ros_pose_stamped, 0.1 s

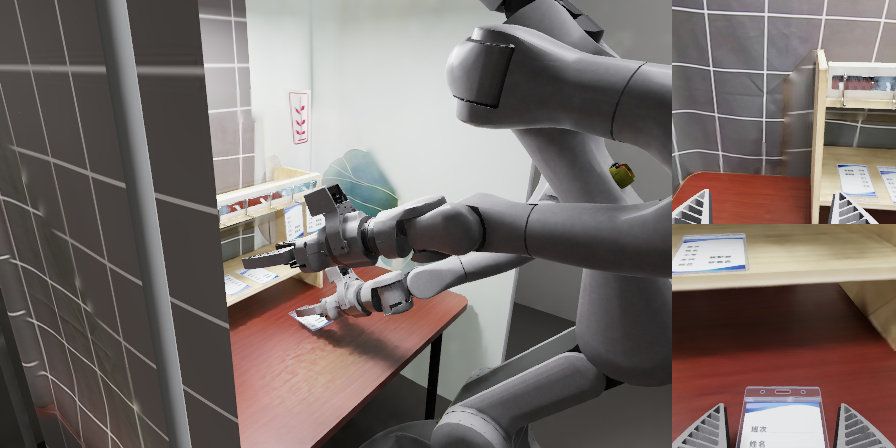R 465 -19 36, 84 -21 -50, -24 -97 0, 74. L 338 271 332, 93 2 -36, 1 -100 -2, 78. Camera -203 809 668, 54 -77 -34, -82 -58 0
right_pose: {position: {x: 0.4653, y: -0.0188, z: 0.0362}, orientation: {x: 0.861, y: -0.103, z: 0.494, w: 0.060}}
right_gripper: {position: 0.0738}
left_pose: {position: {x: 0.3380, y: 0.2706, z: 0.3319}, orientation: {x: -0.826, y: 0.002, z: -0.564, w: 0.013}}
left_gripper: {position: 0.0783}

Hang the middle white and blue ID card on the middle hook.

right_pose: {position: {x: 0.4674, y: -0.0192, z: 0.0334}, orientation: {x: 0.862, y: -0.103, z: 0.493, w: 0.060}}
right_gripper: {position: 0.0732}
left_pose: {position: {x: 0.3380, y: 0.2705, z: 0.3318}, orientation: {x: -0.826, y: 0.002, z: -0.564, w: 0.013}}
left_gripper: {position: 0.0793}
